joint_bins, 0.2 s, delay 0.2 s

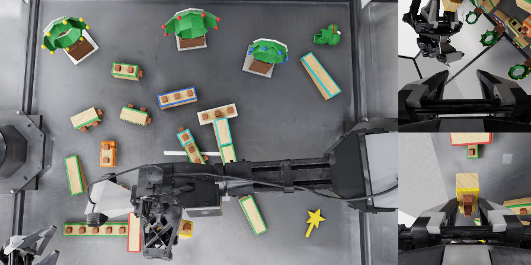R joints 5 35 -27 28 83 4, -145 42 129, -48 -6 -88, 88 -6 -47, 31. L joints -79 15 37 64 111 -12, -166 247 193, 70 -71 3, 52 47 -71, 52. Camera -7 -11 712, 9 -1 -100, 2 -100 1

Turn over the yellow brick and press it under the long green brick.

134 136 121 116 147 148 0 128 128 128 128 128 128 235
